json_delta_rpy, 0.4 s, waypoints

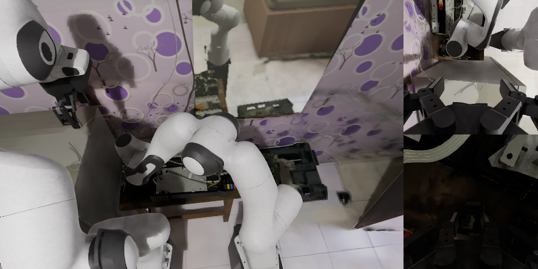R 355 273 30, 1 0 -100, -93 -38 -1, 34. L 269 303 628, 0 0 -100, -100 0 0, 85. Camera -193 -4 1135, 57 -4 -82, -10 -99 -3

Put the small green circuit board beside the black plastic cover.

{"right": {"rotation": {"roll": 0.1, "pitch": 0.3, "yaw": 0.2}, "grip": 0.57}, "left": {"position": {"x": -0.7, "y": -0.1, "z": -0.1}, "rotation": {"roll": -0.3, "pitch": 0.0, "yaw": 0.2}}}
